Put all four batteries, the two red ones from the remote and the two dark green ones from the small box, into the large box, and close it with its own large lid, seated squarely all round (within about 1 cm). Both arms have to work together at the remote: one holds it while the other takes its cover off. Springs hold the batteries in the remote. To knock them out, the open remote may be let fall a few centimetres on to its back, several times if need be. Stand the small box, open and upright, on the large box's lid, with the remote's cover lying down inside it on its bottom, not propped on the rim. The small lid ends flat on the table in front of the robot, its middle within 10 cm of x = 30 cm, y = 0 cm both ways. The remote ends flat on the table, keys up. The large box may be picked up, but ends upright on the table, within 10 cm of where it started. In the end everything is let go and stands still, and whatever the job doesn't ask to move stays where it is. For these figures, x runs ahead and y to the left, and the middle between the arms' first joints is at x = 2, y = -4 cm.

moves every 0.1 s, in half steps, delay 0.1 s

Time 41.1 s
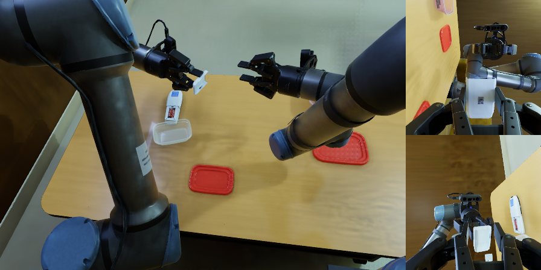C553 R518634406417517554515598490046 L489642405587511452512401498044

R520494489500500500535 L450538515530478580490
R510498494500500500522 L450540515530478580490
R502498501502500501510 L450540515530478580490
L450540515530478580490
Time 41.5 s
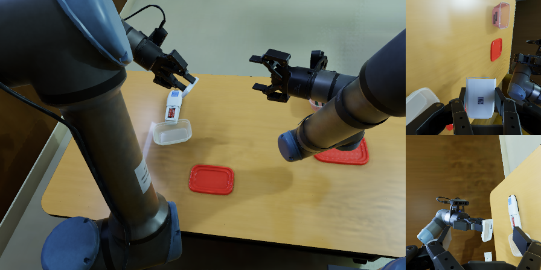C553 R522633403417517553515598490088 L480650407574561471559421486044

L449538517530478580490
L449538517531480578490
L450542515529480574490
L449546512526480571490
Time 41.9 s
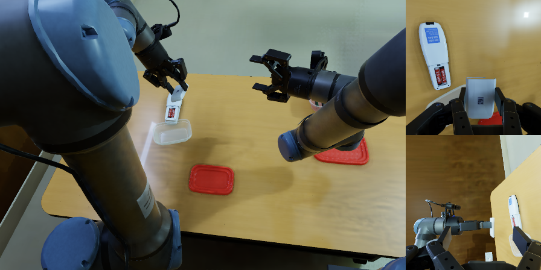C553 R522633404417517554514599491088 L470657411536593494592463484044

L456554512521484556490
L463562509517488542490
L472580505509494521490
L476590502503498511490
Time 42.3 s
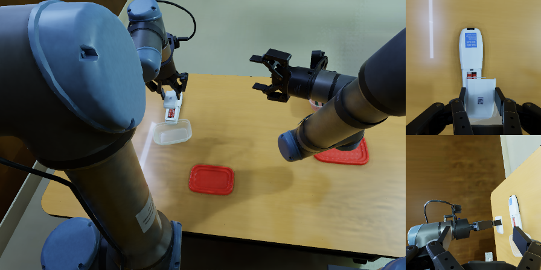C553 R522633404417517554514599491088 L462669413501600509600500492044

L483574502
L488554500
L494524499
L497512498
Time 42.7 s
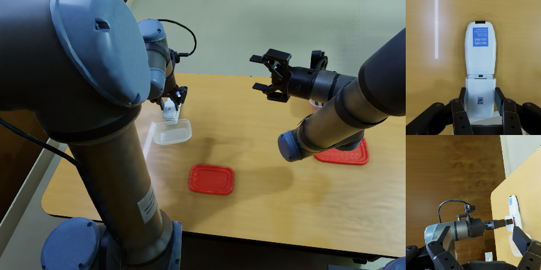C553 R522633404417517554514599491088 L460680413500600509600501491044

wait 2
L502504501
L505508503500498500490
L505512503
L503510502
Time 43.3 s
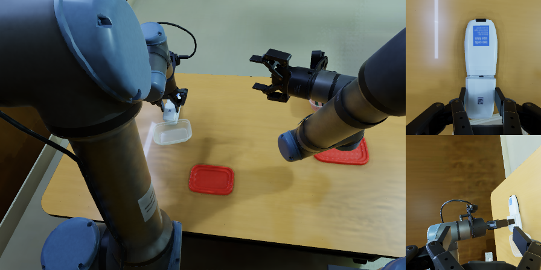C553 R522633404417517554514599491088 L460681413500600509600500492044

L500506500
hold
L501506498
L500508500
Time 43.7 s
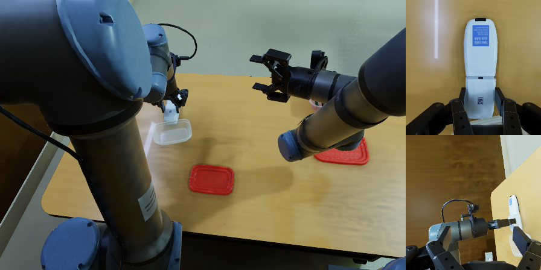C553 R522633404417517554514599491088 L460682413500600509600500492044

L500512500
L500512500
L501510498
L499506497
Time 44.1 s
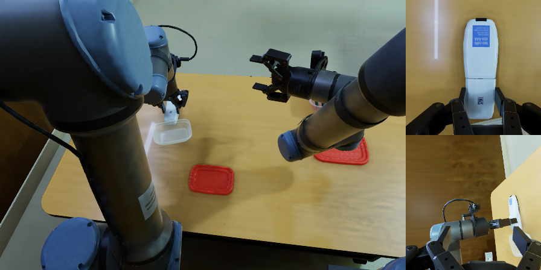C553 R522633404417517554514599491088 L460684414500600509600500492044

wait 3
L500504500
L501508498
L500508500
L499506497
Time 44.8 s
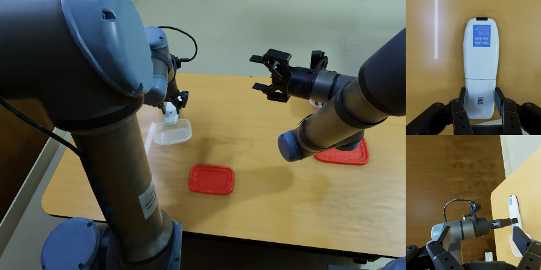C553 R522633404417517554514599491088 L460685414500600510600501492044

L501502503
L502498508
L502488513
L503478515
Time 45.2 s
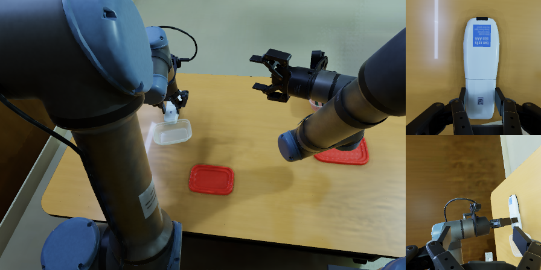C553 R522633404417517554514599491088 L460685414500600509600501492044

L501472514
L502470513
L501480505
L501490503
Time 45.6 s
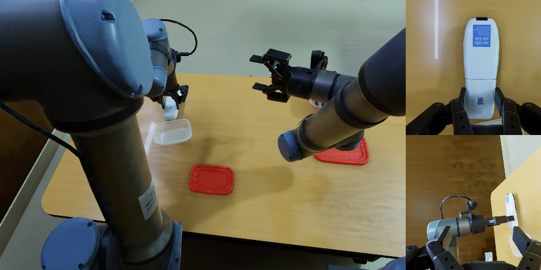C553 R522633404417517554514599491088 L461680417500600509600501492044

hold
hold
L502484501
L503472502
L506434501
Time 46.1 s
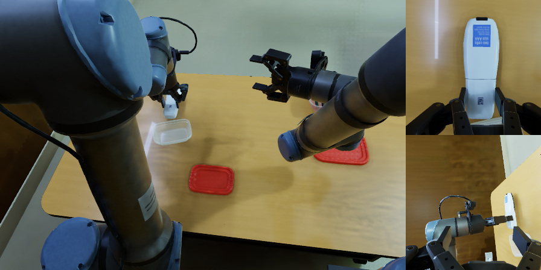C553 R522633404417517554514599491088 L461678416500600509600500492044

L509408501
L514382499499502490490
L520380498496504484490
L528400495489508466490
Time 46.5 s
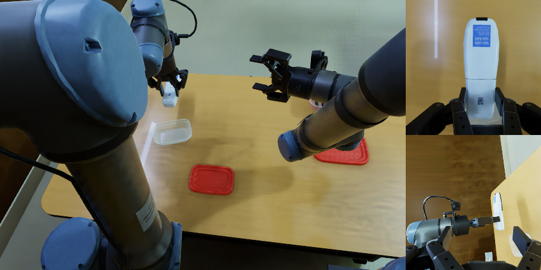C553 R522633404417517554514599491088 L463662416503600508600497492044

L533426491487510455490
L539454488480512438490
L543464486477514431490
L545474487474516425490
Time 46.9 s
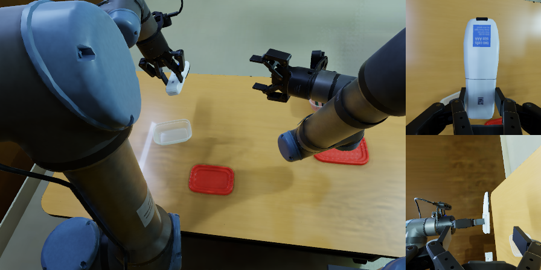C553 R522633404417517554514599491088 L470649413539592494591460487044

L543478486473516422490
L545478487474516421490
L545478487474516421490
L543478486473516422490
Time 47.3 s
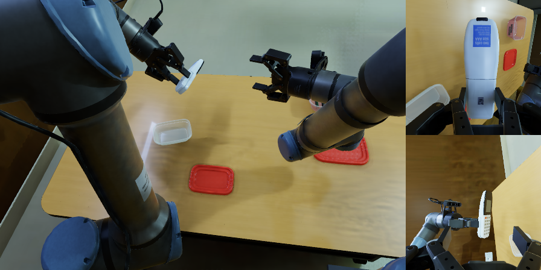C553 R522633404417517554514599491088 L479645410577559474558420489044

L541478485473516422490
L543478486473516422490
L543478486475516423490
L549478480478514434490
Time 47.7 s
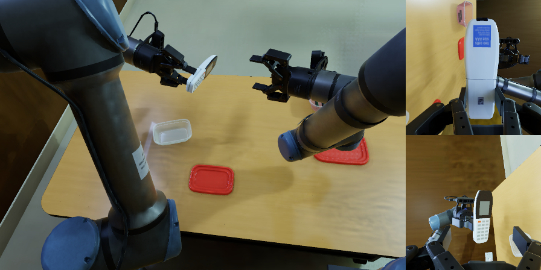C553 R522633404417517554514599491088 L485641407590516460518402500044

L552480474481512445490
L562482464489508466490
L570484459495504481490
L558486464
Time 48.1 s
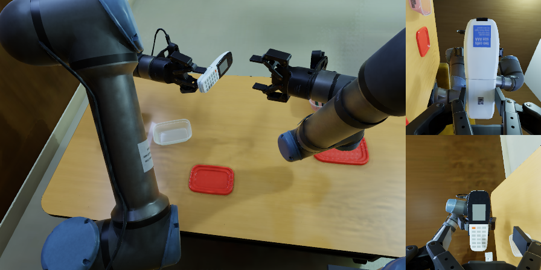C553 R522633404417517554514599491088 L495637402587484454487401510044

L543490474
L519494488
L510498494
hold
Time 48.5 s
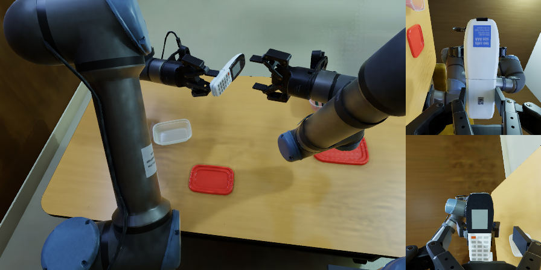C553 R522633404417517554514599491088 L503636398587482454485402510044

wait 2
R485504510
R471508518
R450512531
R440514537
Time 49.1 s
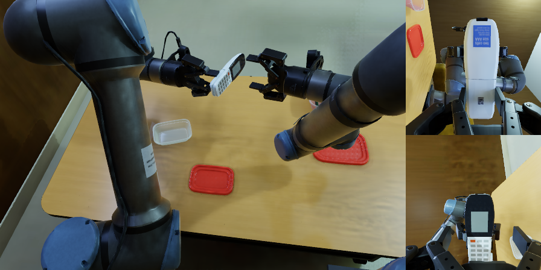C553 R519634406417517554514599491088 L503636398587482454485402510044

R442512536
R456510528
R478504515
R490502506
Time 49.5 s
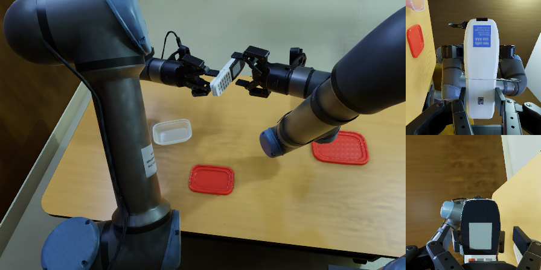C553 R510636412417517554514599491088 L503636398587482454485402510044

R498500499498500499460
R498500499498500499460
R498498499500500500460
R498498499500500500460
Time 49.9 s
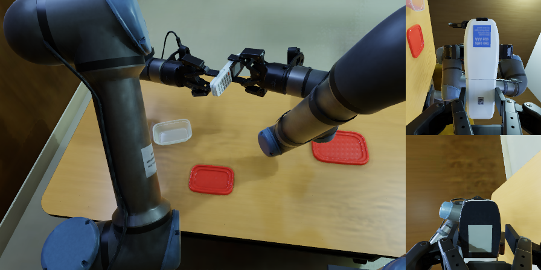C553 R509636412417517554514598490062 L503636398587482454485402510044

R498500499500500500460
R498502499498500499460
R500502500500500500460
R500502500500500500460
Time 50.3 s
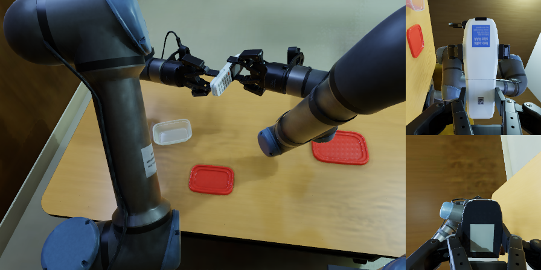C553 R509636412418517554514598490053 L503636398587482454485402510044

L493500505
R500502500 L485502510
R500502500 L470506520
L460510525
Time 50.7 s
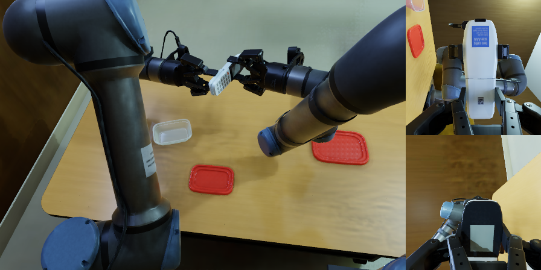C553 R509636412418517554514599491053 L501636399587482454485402510044

L456510528
L458510524
L475508516
L487506506
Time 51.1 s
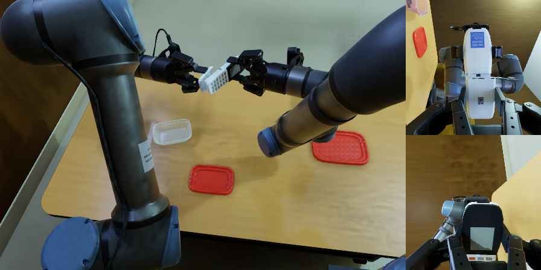C553 R509636412417517554514599490053 L493637404587482454485402510044

hold
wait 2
R511508493 L487506506
R522516485 L477506512
R534534485487496486490 L460516514511506509490
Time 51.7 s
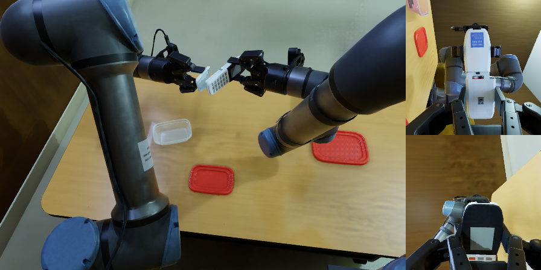C553 R510637411418517554514599490053 L492638404587482454485402510044

R537546491475494472490 L451524509524512518490
R535552504457492450490 L452532491546522533490
R524548514455492446490 L461534480559528541490
R515530513465492457490 L479522481543520529490
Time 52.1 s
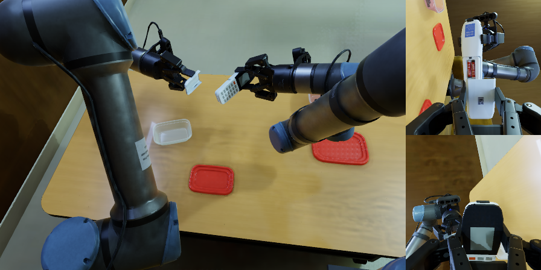C553 R516646411422543546534590474053 L484643405583504445499400492044

R518534513461492455490 L480524482541520528490
R522544515452492447490 L476530477547522534490
R526550519441490434490 L469538470565530547490
R526552519440488431490 L466538471567530548490
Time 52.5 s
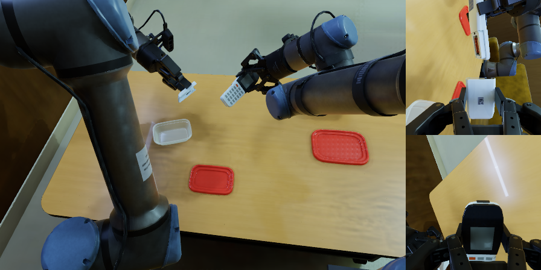C553 R521656414444580521565558451053 L478649400567546441519413455044

R526552519442488432490 L467538474568530546490
R526556519443488435490 L465538473567532548490
R519566515458492453490 L467536474565532547490
R513572510471494467490 L466536476565532547490
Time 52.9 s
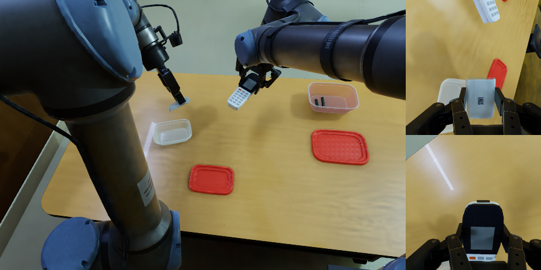C553 R525665417476597489582514444053 L473656396540580456528443422044

R505566503487498486490 L467536477565530544490
R499548502494498494490 L467538477565530544490
R497524501 L474550481549522535490
R498510499 L480562486536516525490
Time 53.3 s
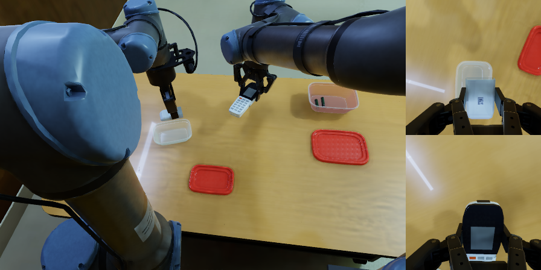C553 R526675418487597480584500445053 L467663392509599489521487403044

R498500499500500500535 L491558495516508512490
R498500499500500500535 L498548496507504504490
R498500499500500500535 L501524498
R498500499500500500526 L500512496
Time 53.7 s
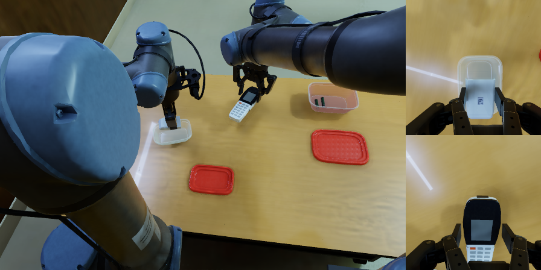C553 R526676418487597480584500445068 L465672391500600500516500401044

R498500499500500500514
hold
hold
hold
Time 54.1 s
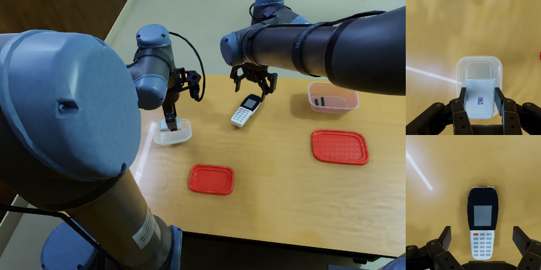C553 R526676418487597480584500445088 L465673391500600500516500401044

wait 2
R500512500506500497500 L500512500
R501524498513500494500 L500524500500498500490
R503542495522500485500 L499542502
R502552492527500481500 L500548500
R501548494526500483500 L500546500
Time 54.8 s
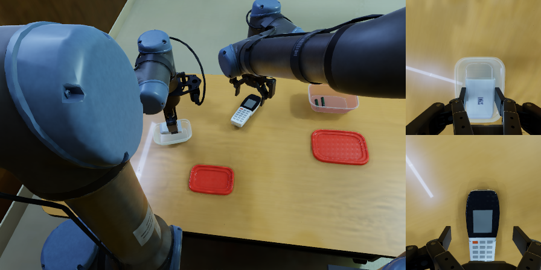C553 R526682417493599489584500445088 L465678391500600500517500401044

R502538497520498489500 L500536500500498500490
R501518498510500494500 L500520500
R501508498 L500508500
R500498500500500500460 L500502500500500500514
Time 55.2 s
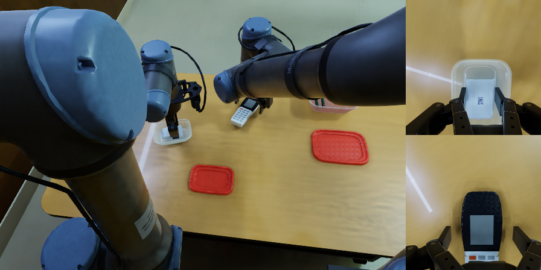C553 R527688416500600500584500446088 L465683391500600500518500402044

R500498500500500500460 L500500500500500500507
R500498500500500500460 L500500500500500500507
R502500501500500500460
R501500503500500500460 L500486500
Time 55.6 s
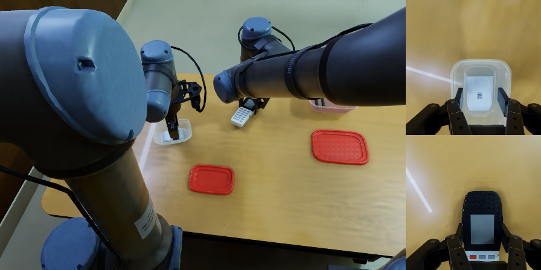C553 R526688416500600500584500446053 L465683391500600500518500402052

R499500502500500500460 L500472500
R500500500500500500460 L501460503
R501502498500500500460 L501458503
R501486498 L500474493500500500469
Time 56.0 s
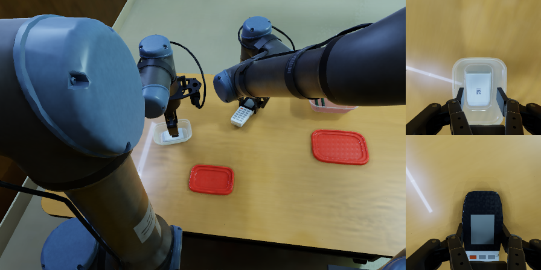C553 R526688416500600500584500446052 L465679391500600500518500402050

R500472500 L500490484500500500469
R504450489 L499504462500500500470
R508442479 L498504448502500501486
R528452431 L497504452
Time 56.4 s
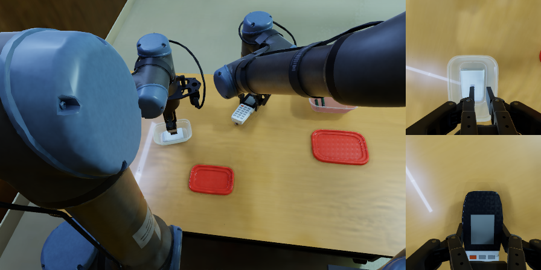C553 R527681414500600500584500446052 L465677385500600500518500402019

R544470391 L498504467
R550482374 L499502486
R544482387 L500500493
R530488420
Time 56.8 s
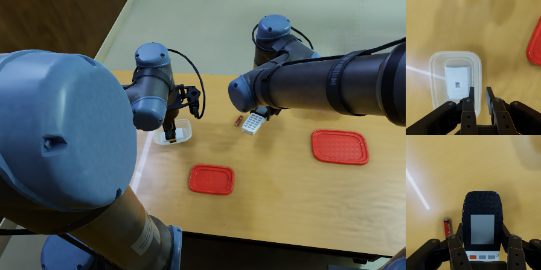C553 R535676397500600500584500446052 L464678381500600500518500402019

R521492447
R508498479
R503498490
hold
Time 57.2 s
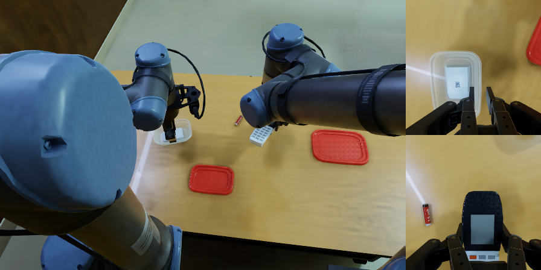C553 R538675388500600500584500446052 L464677381500600500518500402019

hold
R500500500500500500536
R500500500500500500536
R500500500500500500536
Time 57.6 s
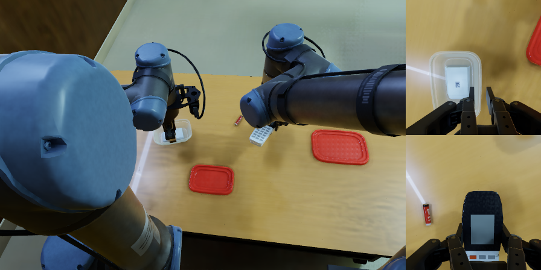C553 R538675388500600500584500446057 L464677381500600500518500402019

R500500500500500500527
R500500500500500500514
hold
hold
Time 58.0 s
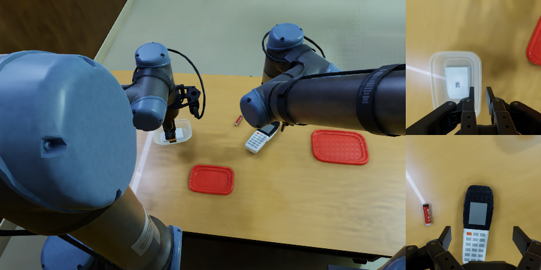C553 R538675388500600500584500446088 L464677381500600500518500402019

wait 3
R499514502500502500500
R500526504500506500500
R500548507500510500500
R502560508501514498500
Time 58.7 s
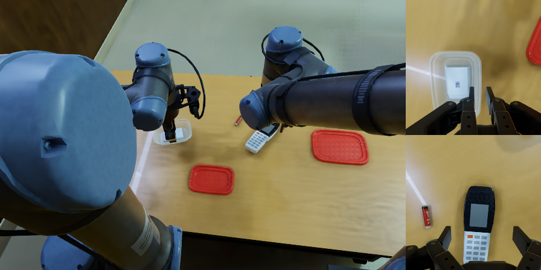C553 R538678388499600500583501444088 L464677381500600500518500402019

R502558508499512497500
R501546505498510499500
R500524504
R501510503
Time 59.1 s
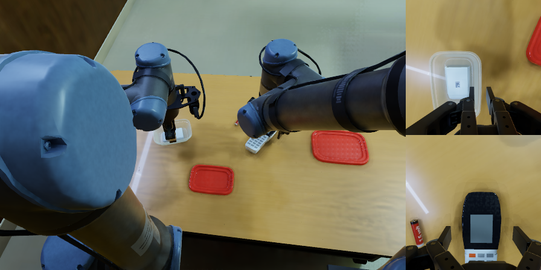C553 R538687390500600500579500438088 L464677381500600500518500402019

R502502501500500500460
R502500501500500500460
R502500501500500500460
R500502500500500500460
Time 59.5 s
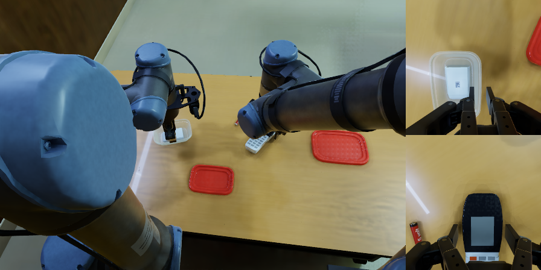C553 R538688390500600500578500438062 L464677381500600500518500402019

R500500500500500500460
R500500500500500500460
R501500498500500500460
R501500498500500500460
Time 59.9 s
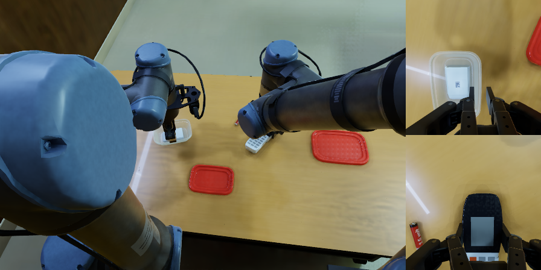C553 R538688390500600500578500438053 L464677381500600500518500402019

R501486498
R500472500
R502452489
R505440480
